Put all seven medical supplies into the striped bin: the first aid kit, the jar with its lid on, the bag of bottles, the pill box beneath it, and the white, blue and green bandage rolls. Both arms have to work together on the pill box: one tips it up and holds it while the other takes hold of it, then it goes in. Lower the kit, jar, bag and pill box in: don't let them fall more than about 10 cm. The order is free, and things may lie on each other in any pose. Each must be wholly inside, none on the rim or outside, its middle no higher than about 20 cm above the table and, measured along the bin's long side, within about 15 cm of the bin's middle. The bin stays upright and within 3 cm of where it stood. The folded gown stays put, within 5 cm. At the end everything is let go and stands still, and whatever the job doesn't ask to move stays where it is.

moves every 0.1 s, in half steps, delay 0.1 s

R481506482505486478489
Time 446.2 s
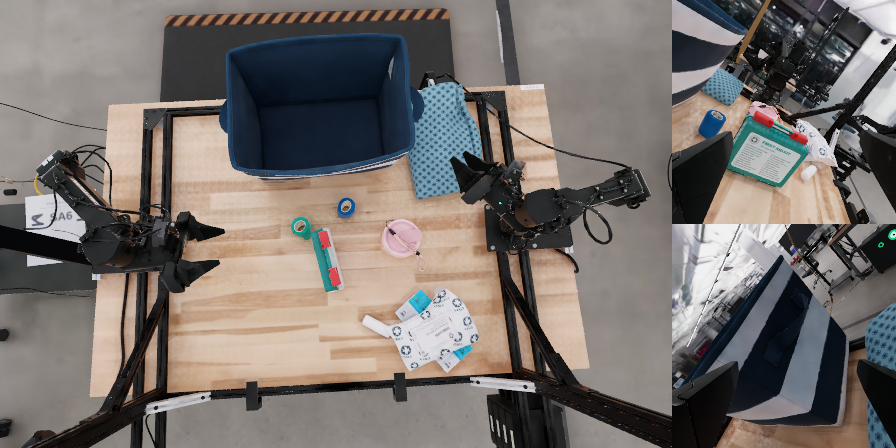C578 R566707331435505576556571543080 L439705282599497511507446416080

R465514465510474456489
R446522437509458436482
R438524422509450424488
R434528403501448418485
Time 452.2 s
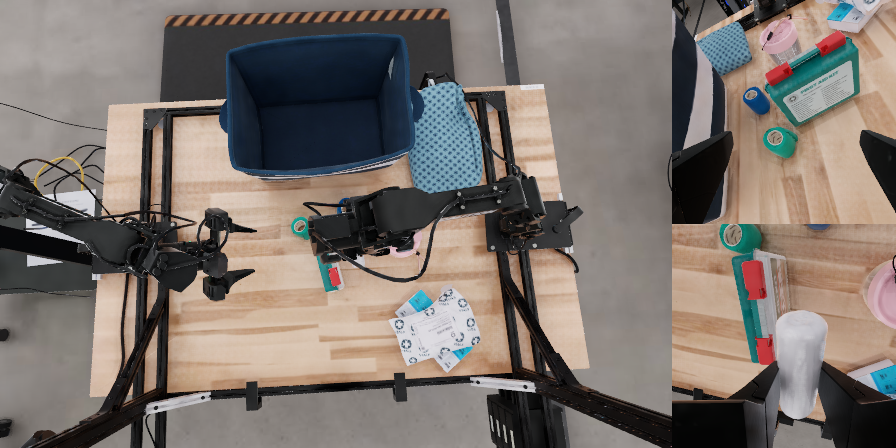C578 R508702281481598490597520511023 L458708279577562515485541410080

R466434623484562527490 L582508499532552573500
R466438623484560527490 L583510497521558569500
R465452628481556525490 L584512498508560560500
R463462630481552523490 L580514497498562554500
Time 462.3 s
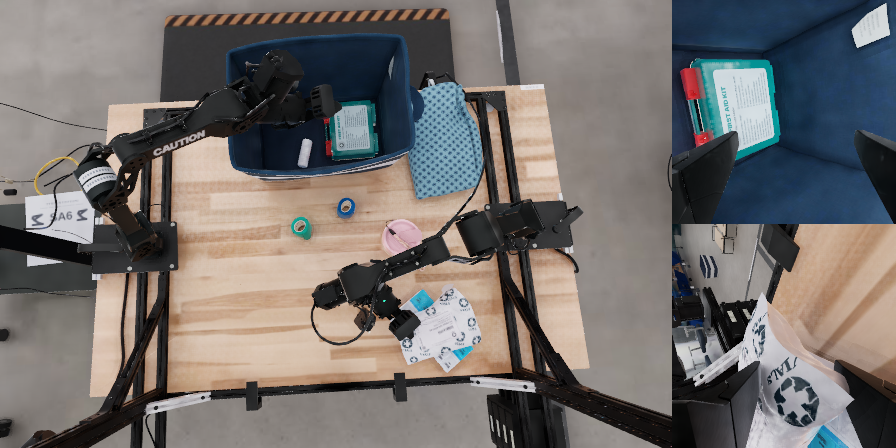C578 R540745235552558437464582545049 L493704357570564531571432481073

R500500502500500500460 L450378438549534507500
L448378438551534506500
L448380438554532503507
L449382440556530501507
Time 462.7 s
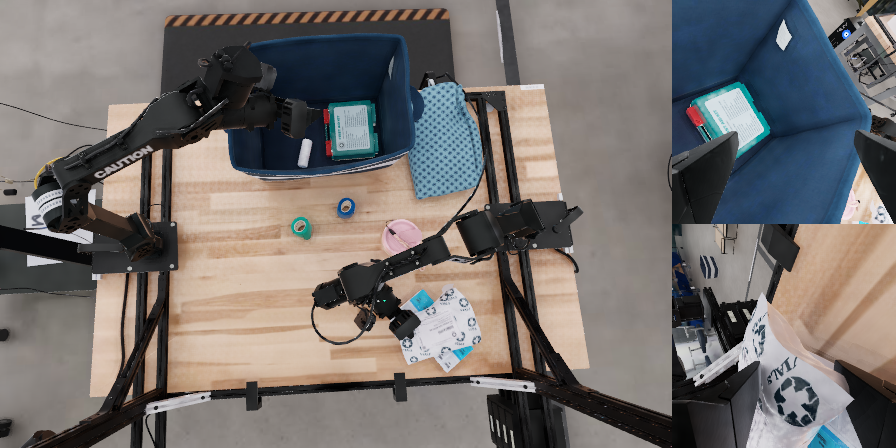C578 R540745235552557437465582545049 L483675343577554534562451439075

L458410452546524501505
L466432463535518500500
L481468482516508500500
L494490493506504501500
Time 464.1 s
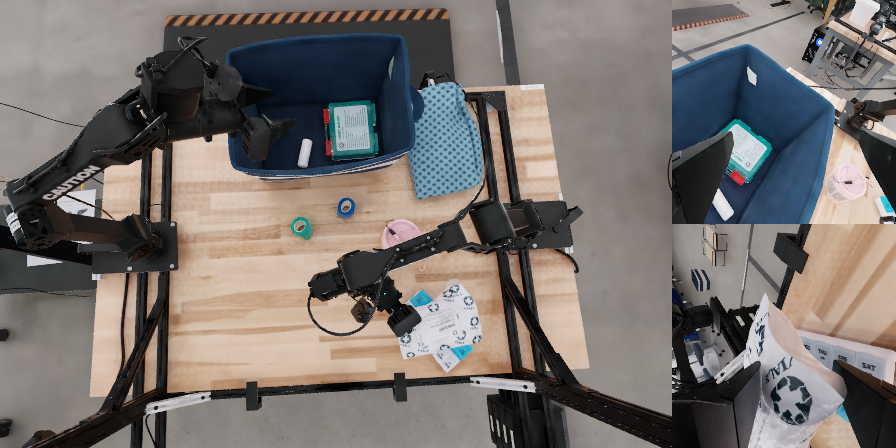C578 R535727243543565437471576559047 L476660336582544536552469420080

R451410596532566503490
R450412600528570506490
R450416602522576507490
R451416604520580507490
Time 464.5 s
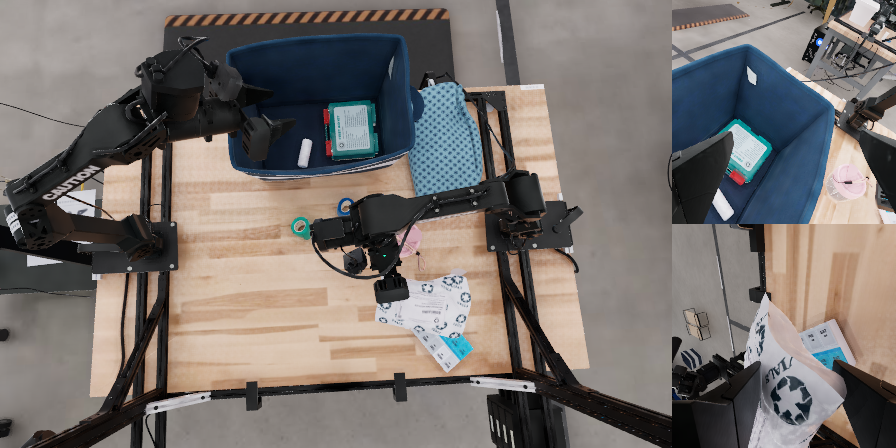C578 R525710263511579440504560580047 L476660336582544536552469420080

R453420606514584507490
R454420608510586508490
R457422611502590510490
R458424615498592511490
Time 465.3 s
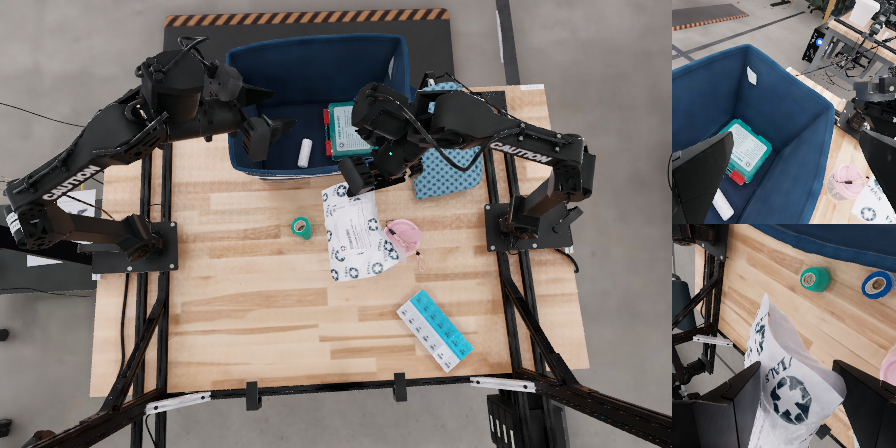C578 R507683310443579476576561523047 L476660336582545536552469420080

R471484612470592505490
R473498609468590504490
R476524613471588501490
R475544617475586500490
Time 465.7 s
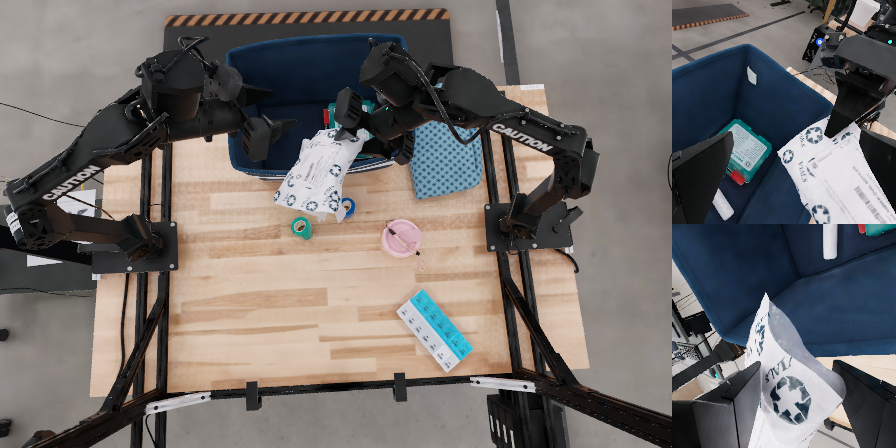C578 R502683329434575498572562469046 L476660336582545536552469420080

R476566617492570494490 L515518484515512511500
R477578610508554490490 L532538470530526522500
R477596594530526478490 L548560452547544534500
R477606584544506469490 L556572443559554539500
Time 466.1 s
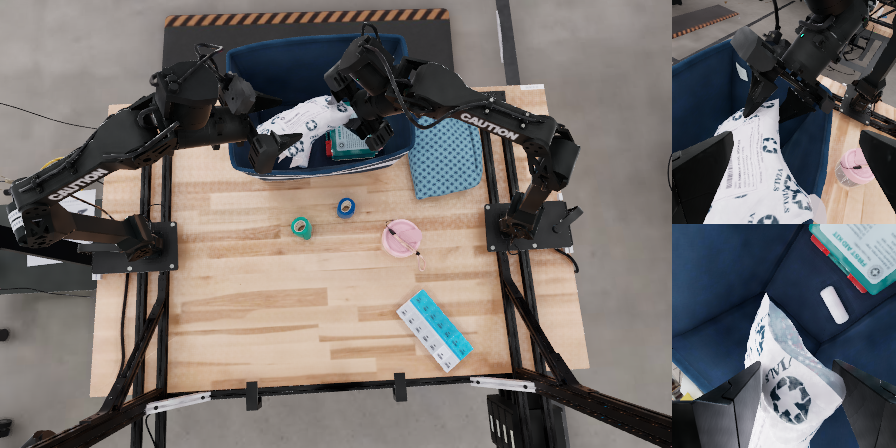C578 R498700354446579529554559440046 L481666330582549530540490409080

R477616565552486461490 L561578436563558540500
R474616554552476459490 L562582434565560538500
R477596534534480471490 L562586432564562534500
R483572525517490484490 L564592431563562530500
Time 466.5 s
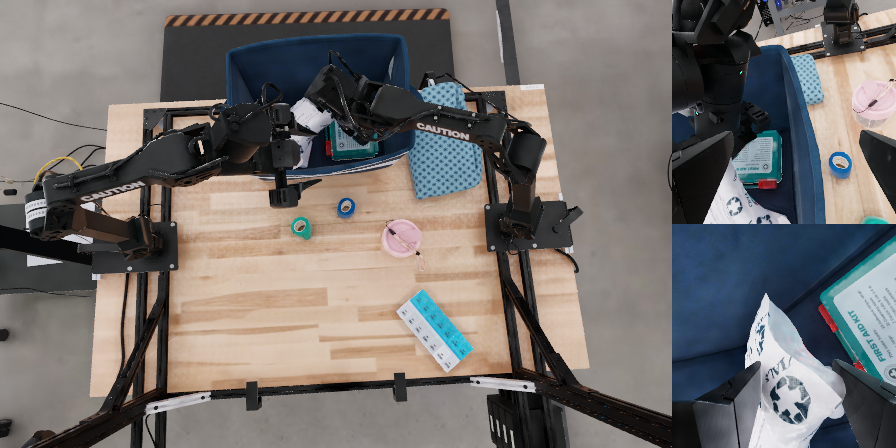C578 R493723365462578549577556469046 L493683316578559519494537407080

R488548517505498497490 L564598431558558527500
R491536513 L564602431551554525500
R495518505 L561608436533542519500
R498504500 L558610441522532515500
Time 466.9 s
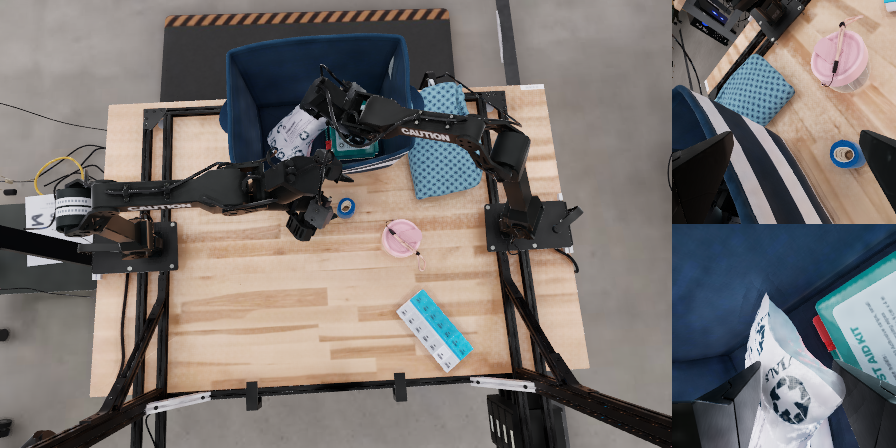C578 R492731368463578551577556471046 L504702303574566512457560432080

L558616449498514509500
L557618455481500507500
L549608474451476501500
L542592488430460500500
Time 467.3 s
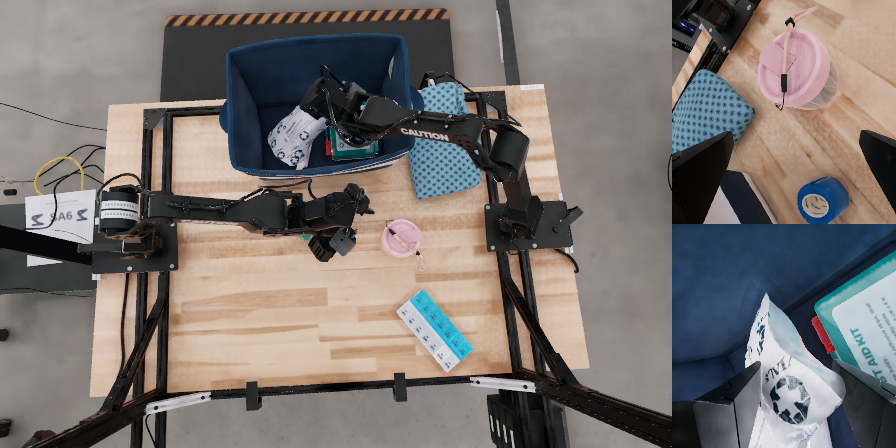C578 R492731368463578551577556471046 L515725294570571504449554432080

L535574502422452500500
L531562509422452500500
L527546510441466502500
L528534512459478502500
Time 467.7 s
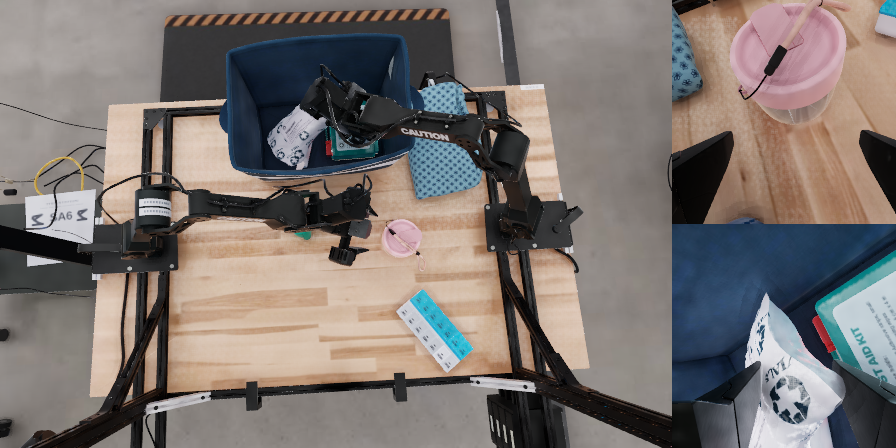C578 R492731368463578550577556471046 L522742295570570490481505402080

L518516506482492500500
L507504502494496499500
hold
hold
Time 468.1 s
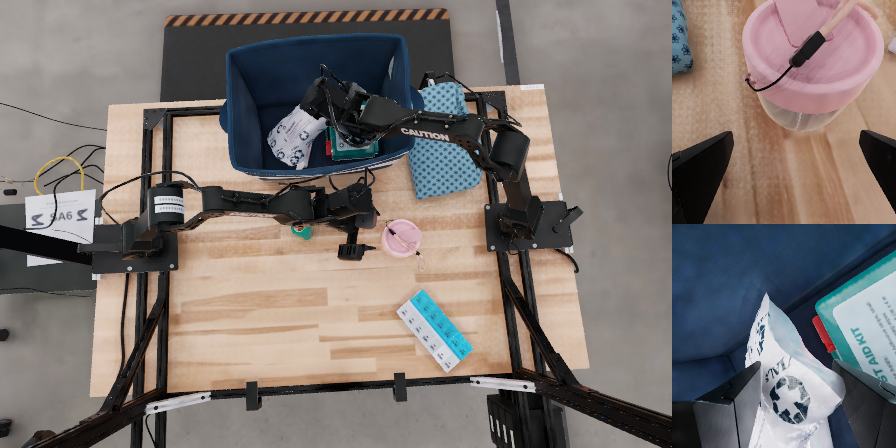C578 R492731368463578550577556471046 L524744295571570487484498401080

hold
hold
R500500500500500500523 L522518491500504500500
R498500500500500500523 L541536482500506500500
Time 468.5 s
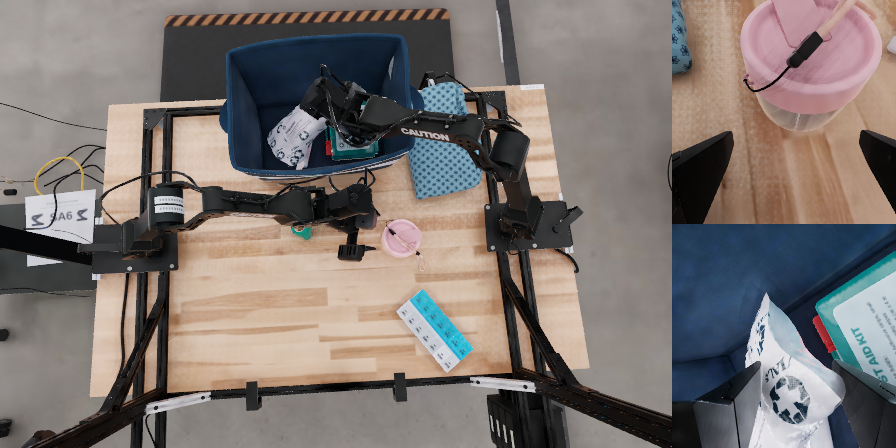C578 R492731368463578550577556471047 L524744295571570487484498401080

R500500500500500500519 L543538482
L535534490
R508482490 L530526495
R514458482 L526522498
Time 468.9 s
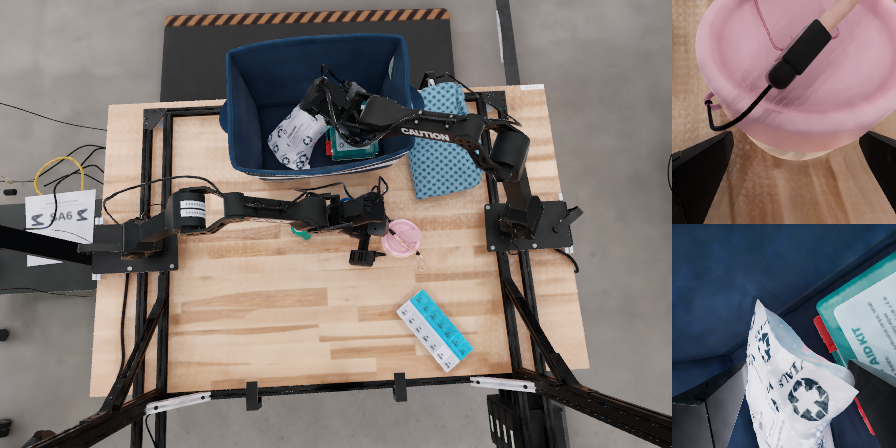C578 R492730368462578550577556471067 L532752292570570485481498402080

R517430469509482487500 L514514497500500500460
R520416462519462477500 L504506499500500500460
R522410454530440464500 L500504500500500500460
R521416452535430459500 L500502500500500500460
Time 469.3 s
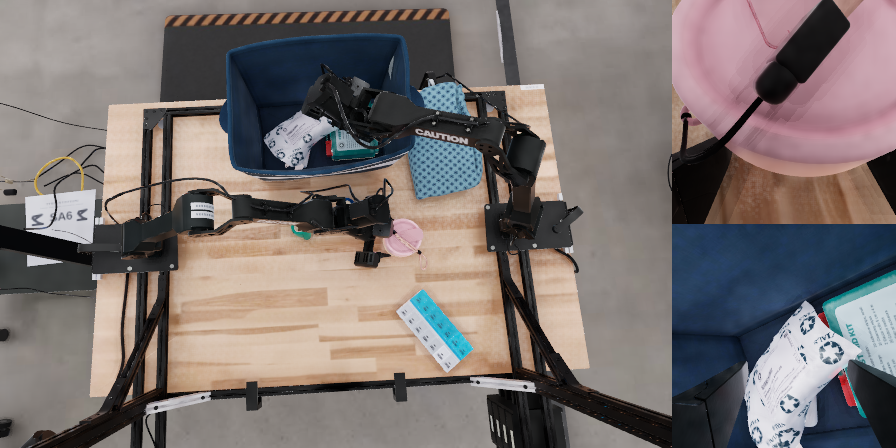C578 R495716361462577550586549490067 L534754292570569485481498402079

R529424448536426454500 L498502500500500500460
R536426446535424457500 L498504499
R558428441531424460500
R573428435528422461500
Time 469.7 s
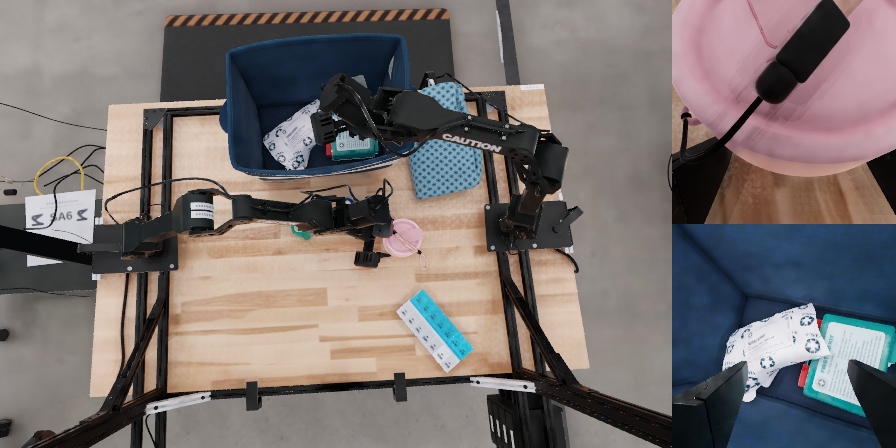C578 R503698349458578546584514552067 L534754292571569485481498402079

R590436431520426464500
R600444429515432470500
R606452427513434476505
R608458429514434480505
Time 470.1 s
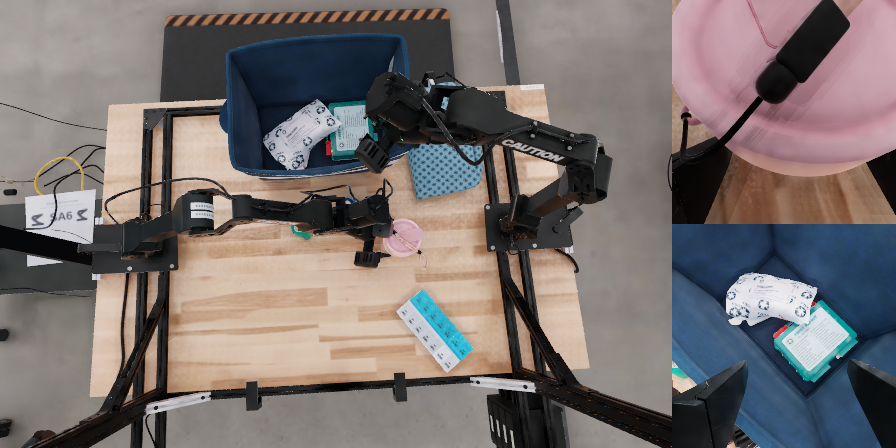C578 R522685335455582534550491586069 L534754292571569485481498402079

R609464431515434484500
R607466431516436488500
R584476447513450493500
R564484460507462496500
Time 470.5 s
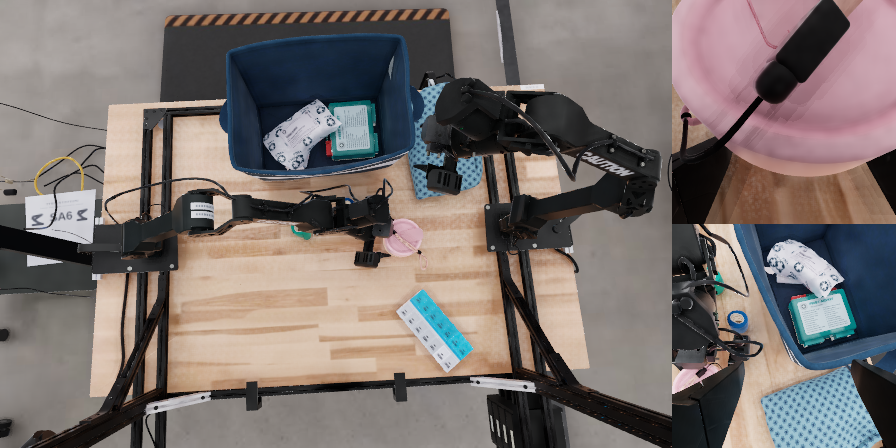C578 R540678323450584523512481597072 L534754292571569485481498402079

R532494478504482499500
R511498493502494500500
hold
hold
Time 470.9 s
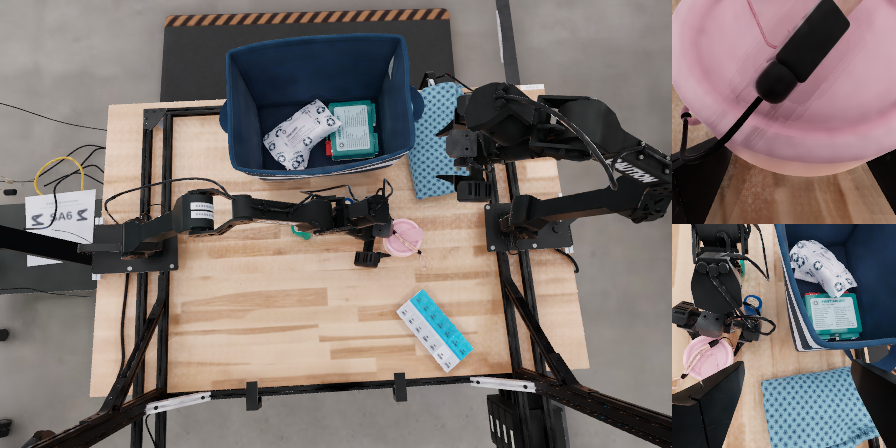C578 R546677319448583519501478598072 L534754292571569485481498402079

hold
hold
L500476500
L500454500
L500416502521512495490
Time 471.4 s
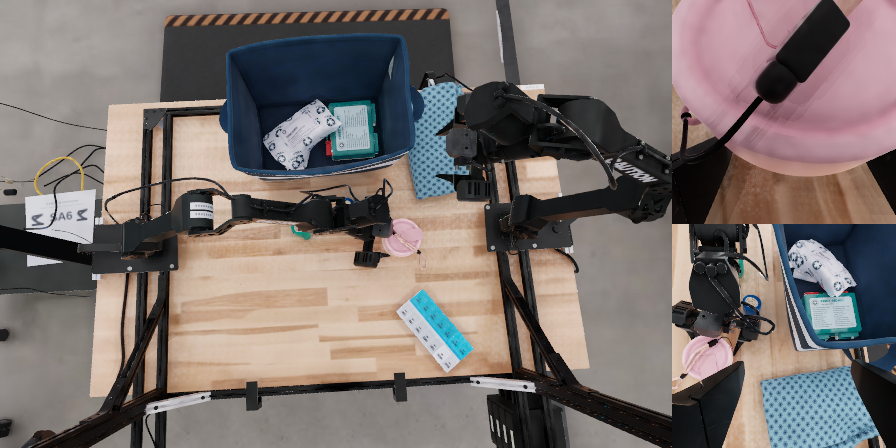C578 R546677319448583519500478598072 L533752292569571485482498402079

L503384505544526487490
L496368511566534484490
L492364516574536482490
L486366528560524484490
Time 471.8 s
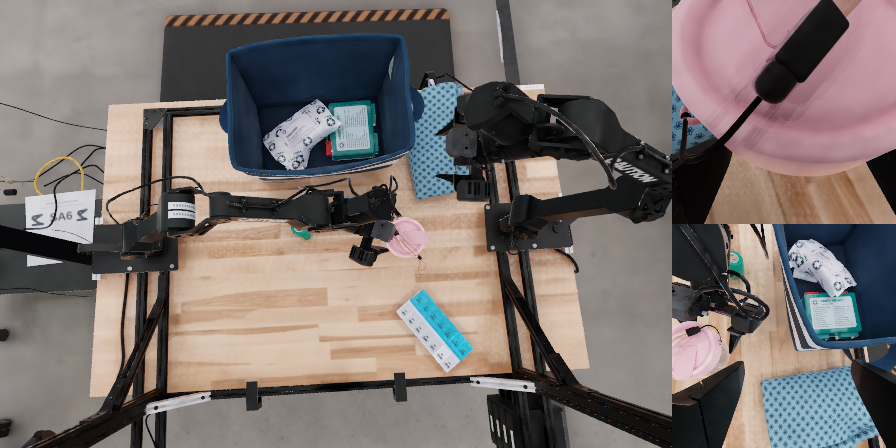C578 R546677319448583519500479598072 L533732293572569494465530411079

L482364537545512483490
L475368551516492482490
L473370560497478478490
L468382573472462476490
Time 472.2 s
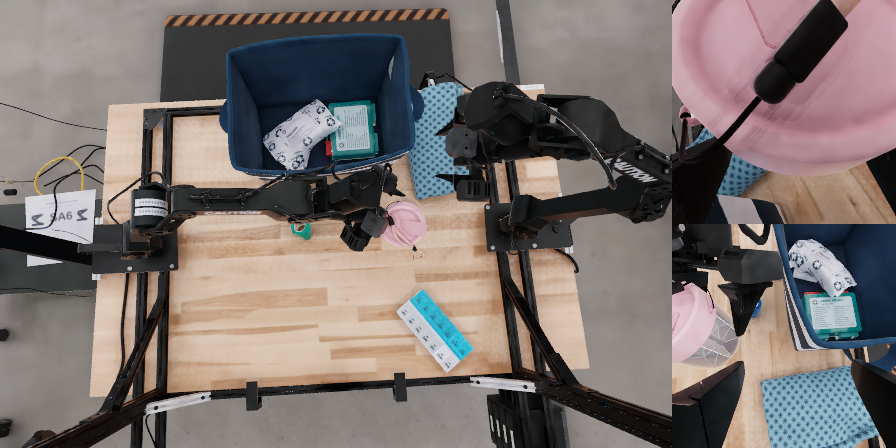C578 R546677319448583519500479598072 L530707302579560507465555424079

L464390581455454476490
L461416594443446475490
L462436600436442474490
R488516493508480490500 L461474604433440479490
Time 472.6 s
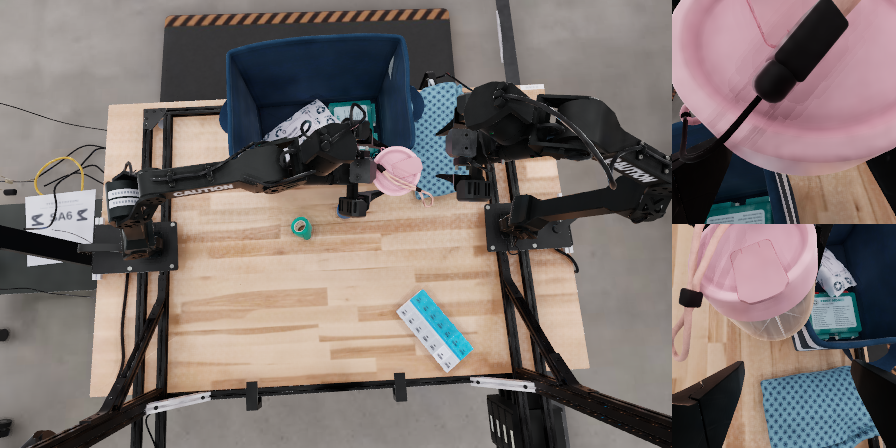C578 R546677319448583519500479598072 L523689320583552519503530405079

R478528487516462480500 L462496608434438481490
R466542479526440471500 L462530610441440487490
R461550476529428466500 L463552612449444492490
R457558473530422464500 L469576602463454501490
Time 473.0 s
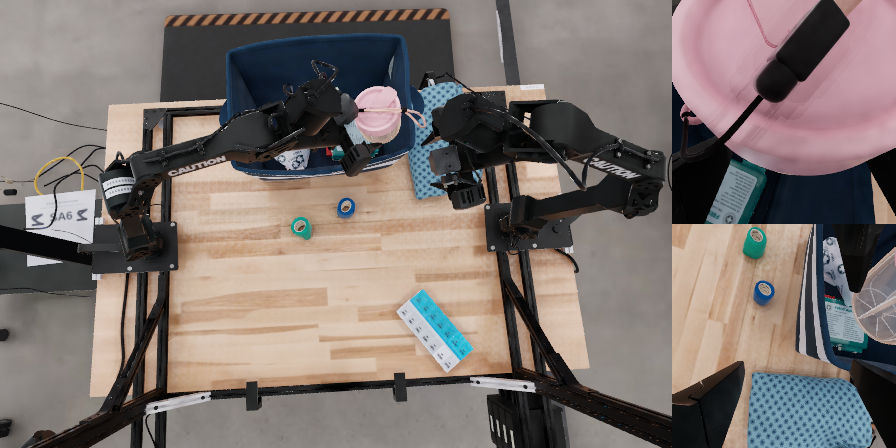C578 R540685315458590513460468586072 L515693345576556533550483415079

R457560473530420464500 L470586598475460506490
R452564472529418464500 L475598584491472514490
R447568476529418464500 L477602577503482520490
R437582478526420463500 L485602565514496525490
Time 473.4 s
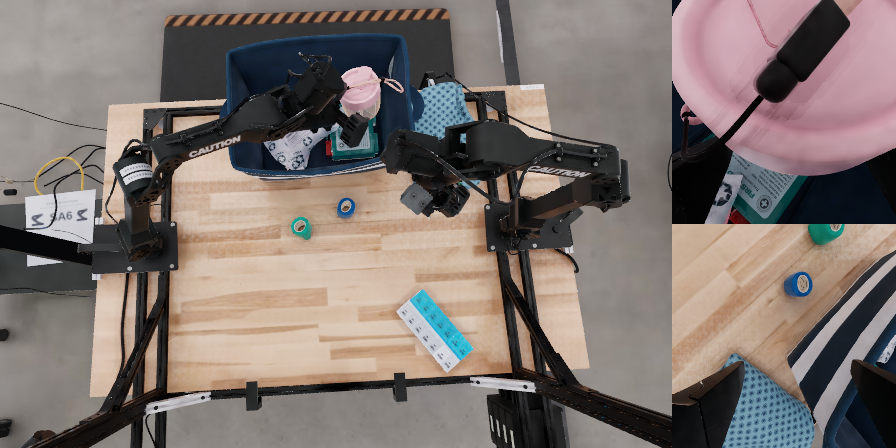C578 R532696310473596512418471550072 L509711361563565542568480429079

R430592482526424463500 L489600558522504530490
R426602491523438468500 L501576537517506521490
R423606496522450472500 L508552525510502508490
R425606504519466477500 L513534513
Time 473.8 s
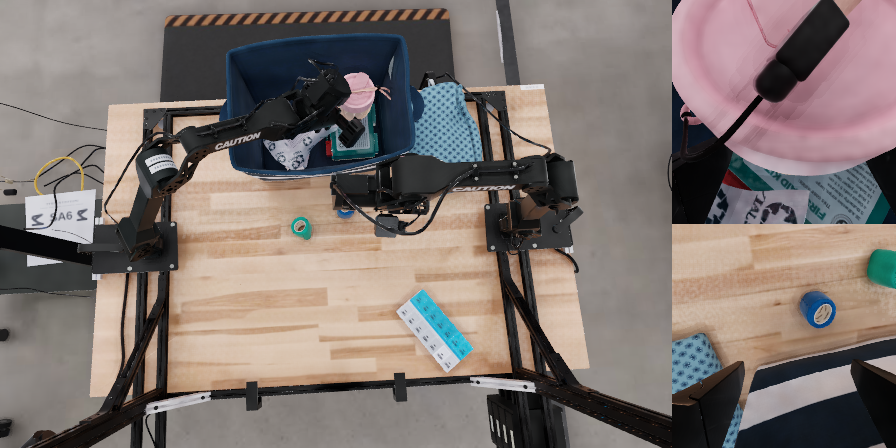C578 R517718307492598519400492497072 L507731371552570548568500426078

R428606509518474481500 L515526513
R449584510512486491500 L510514506
R467564510507492496500 L505498503
R487532507 L502490501
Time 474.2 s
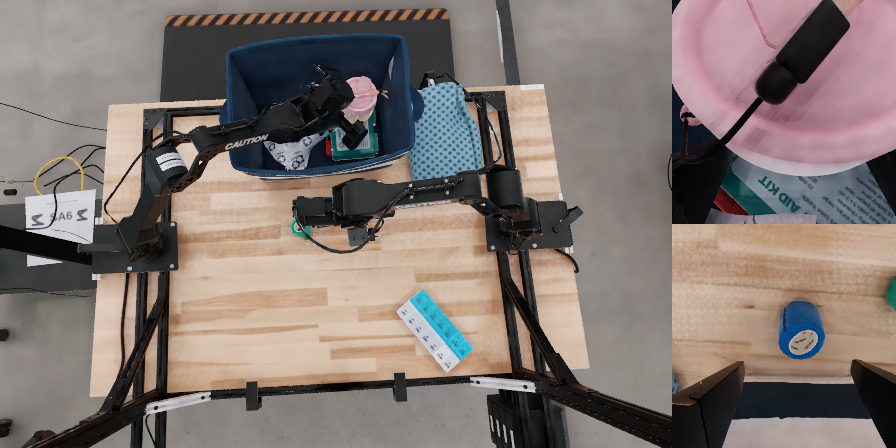C578 R506736308497596527401501484072 L509736372552570548568500427078

R495510503 L502492501
L504492499
L502492500
L500494502
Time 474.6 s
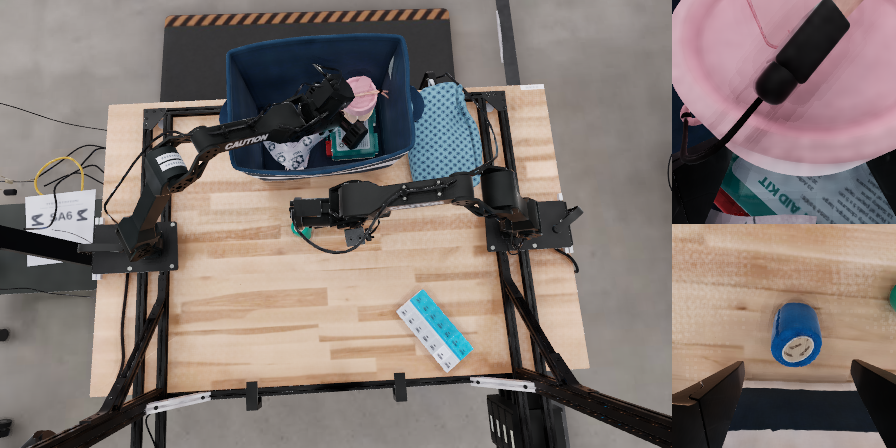C578 R506738309497596527401502484072 L509736372553570548568500427078

L502496500
hold
hold
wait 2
R499528506 L500500502500500500514
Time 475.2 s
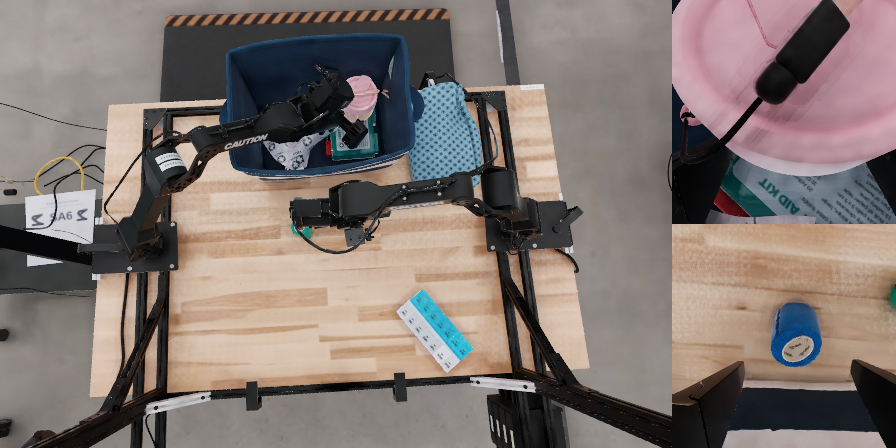C578 R506737309497596528401502484072 L509735372553570549568500427078

R496554511
R495568514 L486480485
R496566517 L471464472
R497552513 L451434458484490492500
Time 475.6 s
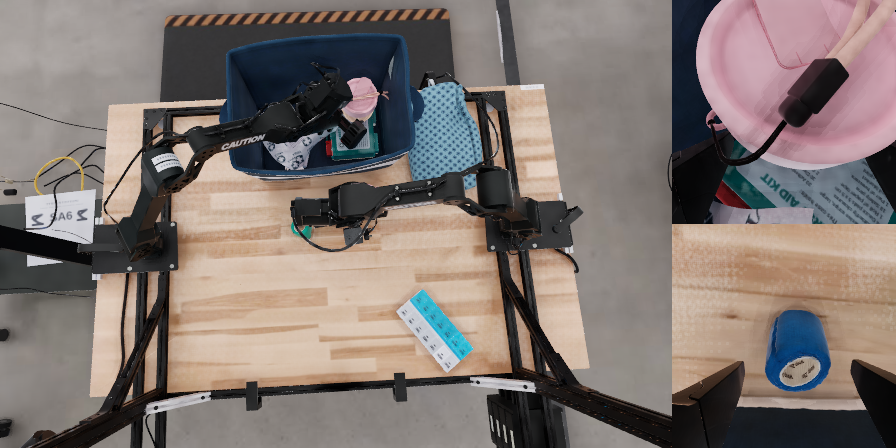C578 R505747311497596528401502484072 L507732370553569549568500426080

R498536511 L438414449469482481500
R499518504500500500460 L431400436469488483500
R500506500500500498460 L432398430477498489500
R500500498500500500460 L435400417495520503500
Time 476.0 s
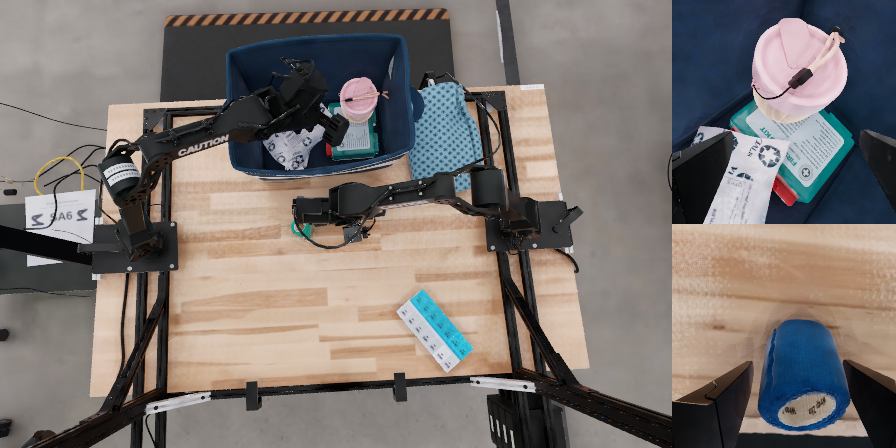C578 R505754313497596528401502484053 L496713360557571542573481434080

R500498500500500500460 L436404412509536512500
R502500500500500500460 L436416404528556522500
R500498498500498500460 L436422402541568527500
L443440407550576529500
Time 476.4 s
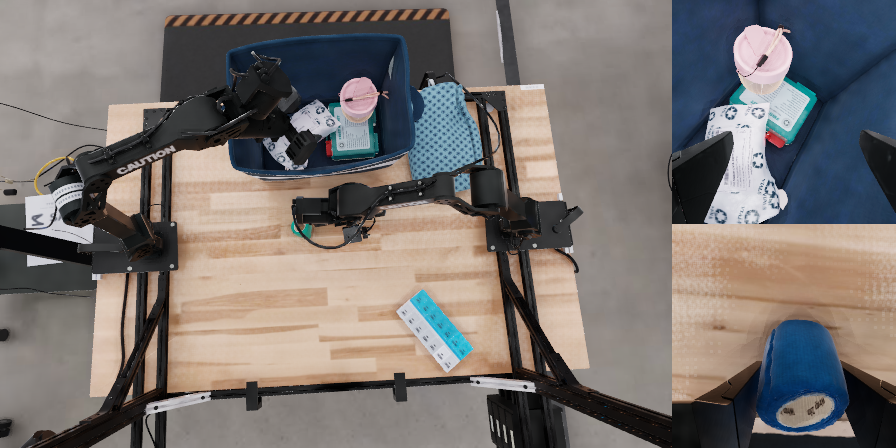C578 R505754313498596528401502484046 L483693342561573532552494415080

L450452413554578530500
L456468426554578528495
L459474430554576526495
L467484446542560521500
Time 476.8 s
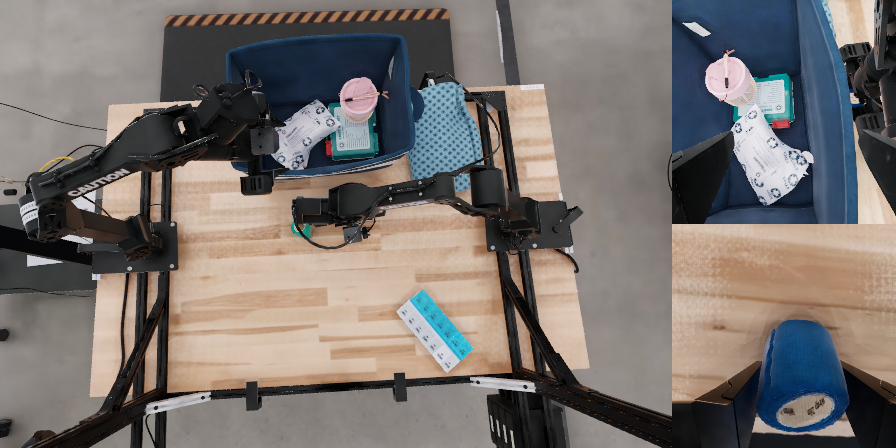C578 R505754313498596528401502484046 L472682324563574524491538408076

L476490460532546515500
L488496482516524508500
L496500493505508503500
hold
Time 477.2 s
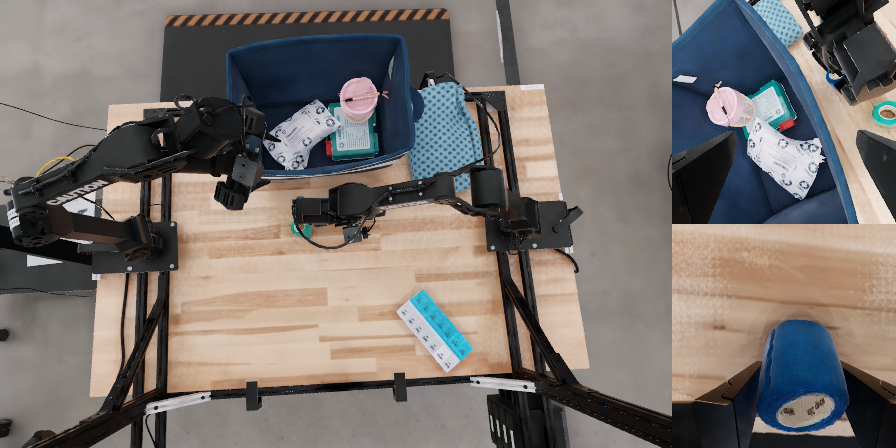C578 R505754313498596528401502484046 L469680319563575521469549418075

hold
hold
hold
R499476502
R500454500
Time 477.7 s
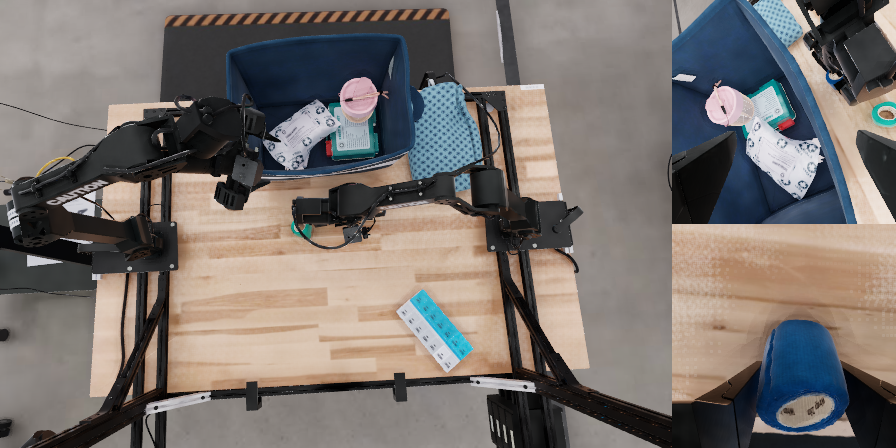C578 R505753313497596528401502484046 L469681318563575521470549418075

R497416488499502506490
R497394478498502509490
R494376466493510520490
R496370464488518526490
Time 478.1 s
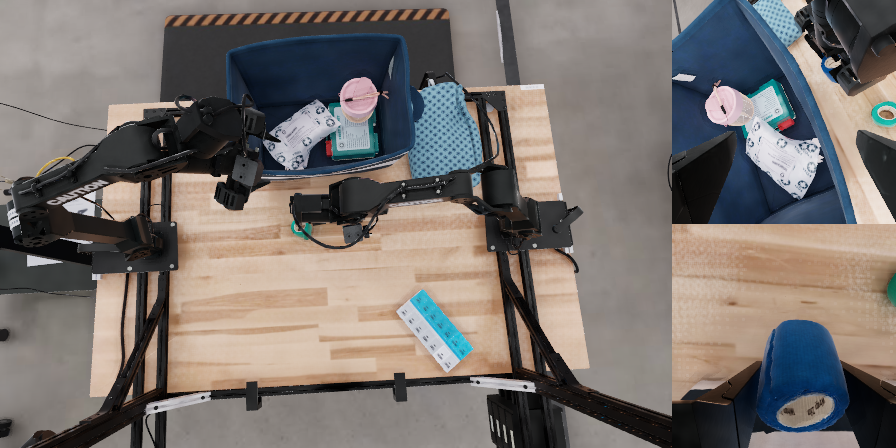C578 R504736310493596527401497485046 L469681318563575521470548418075

R496366466478538536490
R495364470471554542490
R495374487465568543490
R496384499463574542490
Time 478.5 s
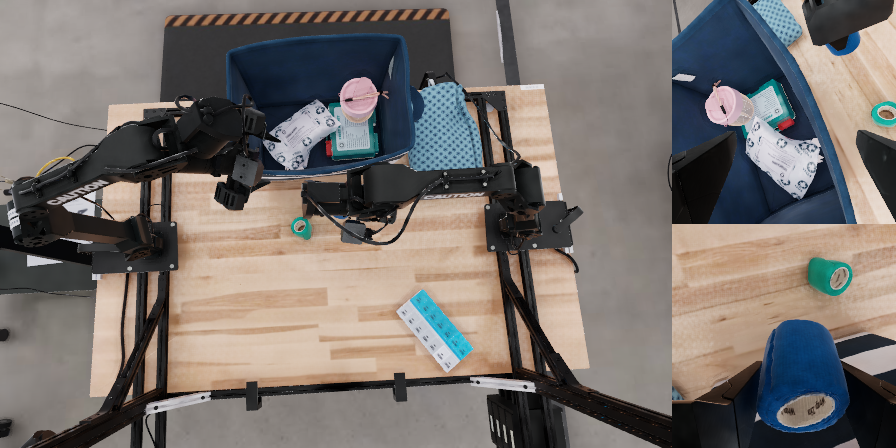C578 R502706304472595516407469522046 L469681318563575521469548418075

R496400517460578538490
R496414528459580534490
R496432542460580530490 L505516488511518512500
R496442552461582528490 L511536477521538526500
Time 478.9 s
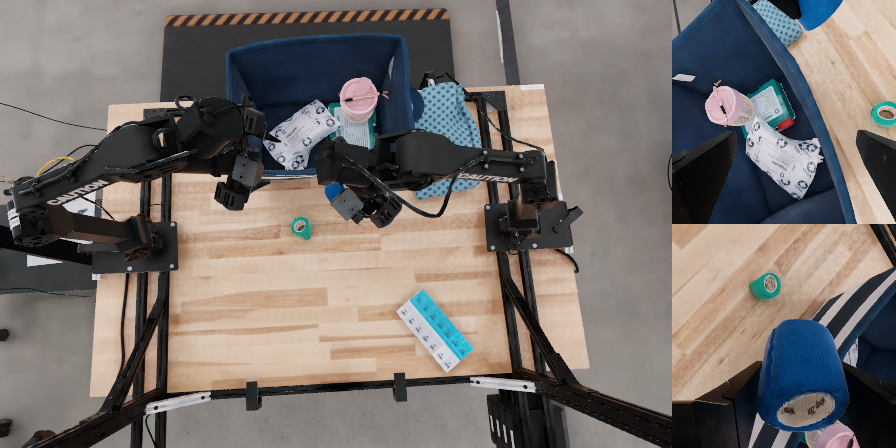C578 R501688309456589512445463575046 L469682318562576520466549419075

R496462563460584522490 L516554463530562538500
R496478569459586518490 L518566457535574543500
R497498573458586514490 L519580450532580548500
R497514573458586512490 L520592448526582549500
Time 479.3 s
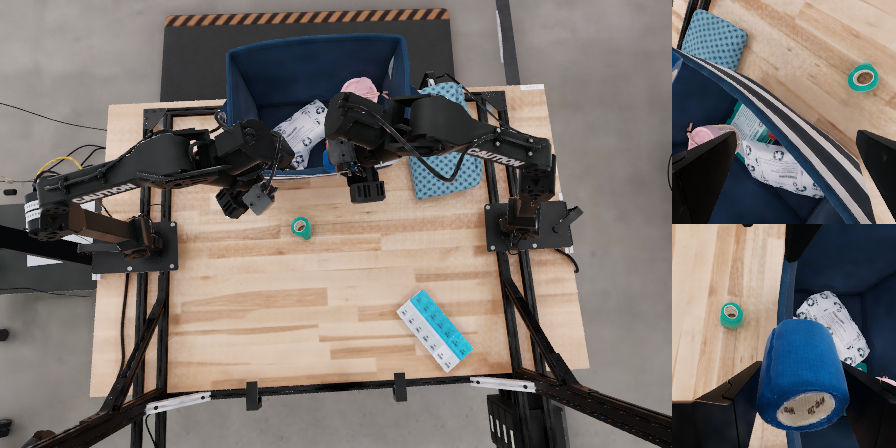C578 R500682321453587516495480598046 L472693310549587512426548453075

R498534570458584506490 L520612454514566552500
R500550570457584500490 L519628458505550554500
R502572561455584494490 L515636470494514551500
R503584555455584490490 L512636481488488546500
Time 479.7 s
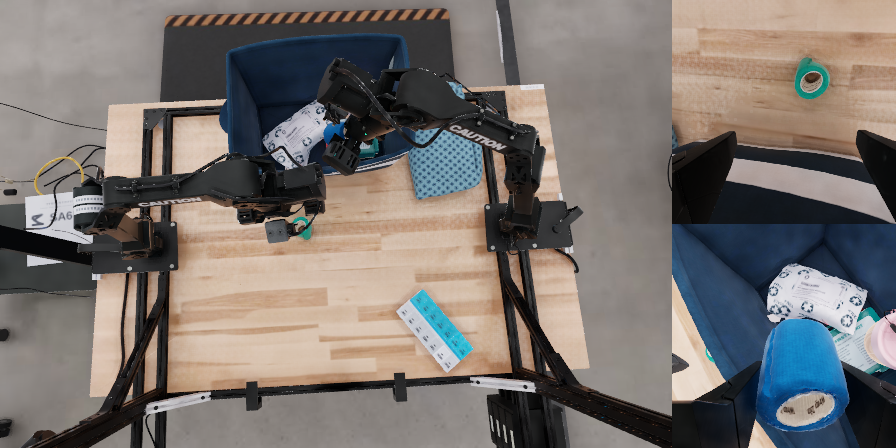C578 R501690335460590517552507585046 L475716301517598503402518493075

R507606548455584484490 L509606494491470531500
R508616541455584482490 L506576499492468518500
R510624535460576481490 L504536501495480505500
R511628528468566479490 L500512500498492500500
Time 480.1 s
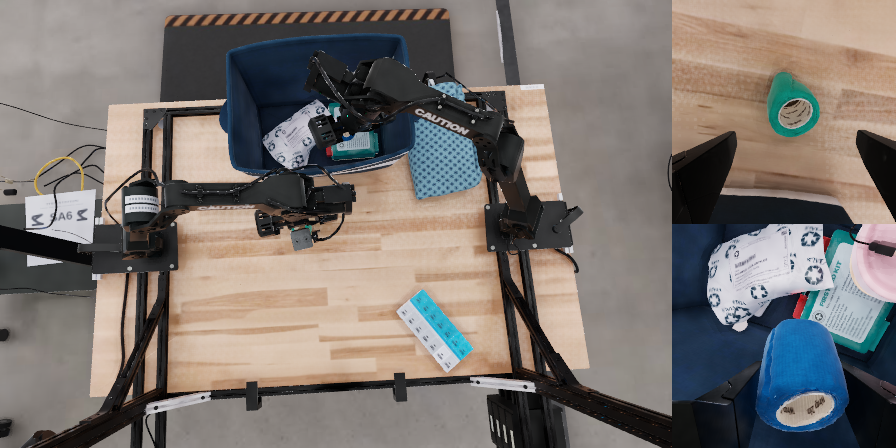C578 R503711345478597508591518537046 L476736300497600499403497475075

R506602515480538486490
R501576506490518494490
R497552503
R496542501
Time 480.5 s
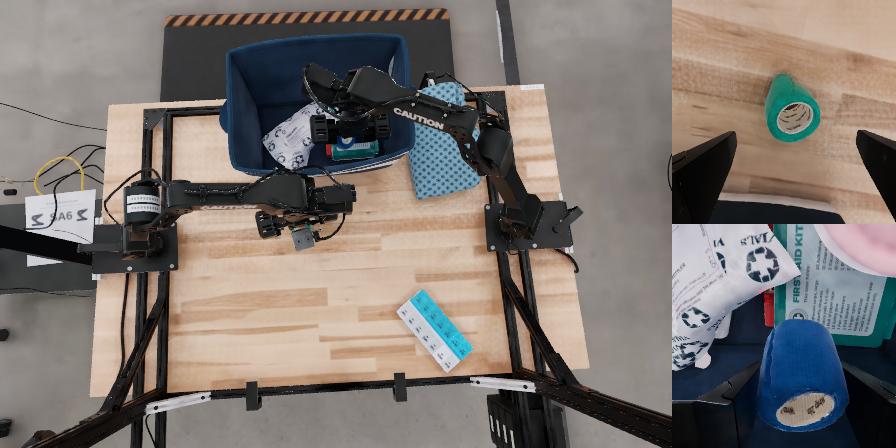C578 R504730347487599500598513512046 L476737300497600498404497474075

R498522500
R500508500
hold
hold
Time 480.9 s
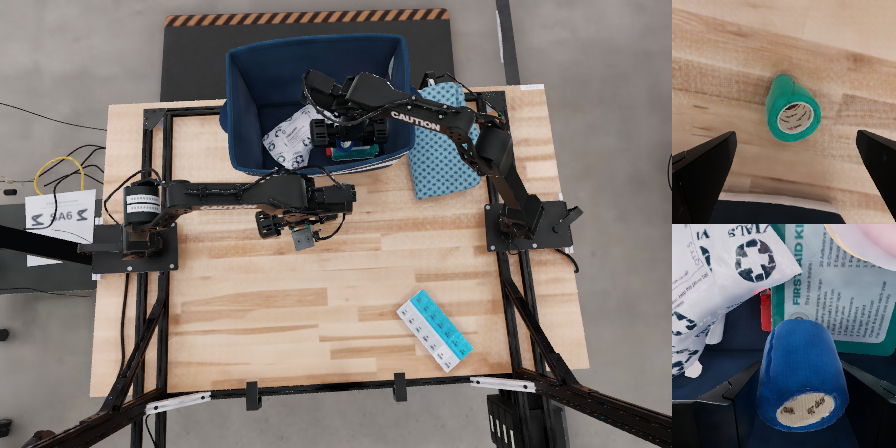C578 R504734347487599500598513511046 L476737300497600498404497474075

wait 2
R500500500500500500522 L501526504502502501500
R500500500500500500522 L501552506504506501500
R502478501500500500519 L501566506
R504454499 L501570504
